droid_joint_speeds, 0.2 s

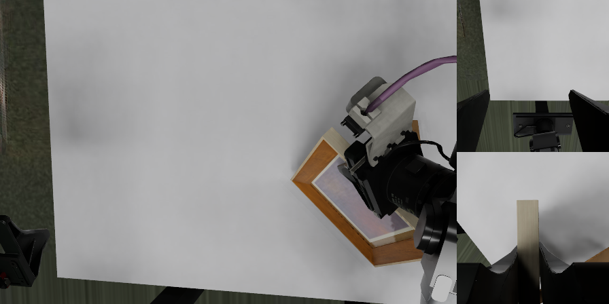R joints -15 107 107 -80 -48 -42, 369 -182 231, 30 69 -66, 61 -67 -42, 17. L joints 11 86 111 -87 5 11, 281 250 313, 48 0 -88, -1 -100 -1, 87. Camera 454 -188 864, -11 25 -96, -2 -97 -25

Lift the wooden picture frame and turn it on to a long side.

[0.01, 0.01, 0.02, -0.01, 0.00, 0.00, 1.00, 0.00, 0.00, 0.00, 0.00, 0.00, 0.00, 0.00]
